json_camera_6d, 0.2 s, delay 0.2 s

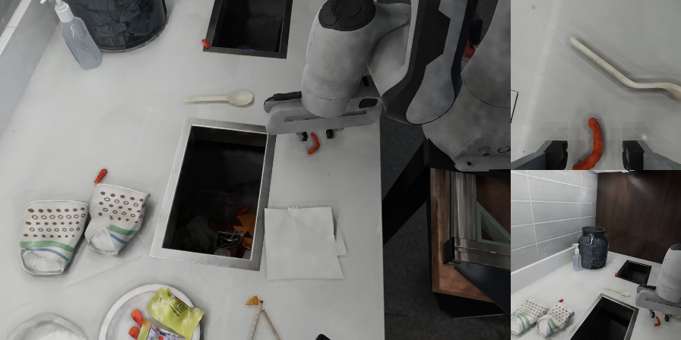R 117 -68 760, 0 48 88, 99 -11 6, 40. Camera 667, 0 -47 -88
{"arm": {"position": [0.117, -0.068, 0.760], "rotation": [-0.124, -0.871, 0.476, 0.992, -0.106, 0.063], "gripper": 0.040}}

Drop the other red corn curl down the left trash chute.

{"arm": {"position": [0.118, -0.064, 0.773], "rotation": [-0.129, -0.874, 0.469, 0.992, -0.112, 0.063], "gripper": 0.043}}
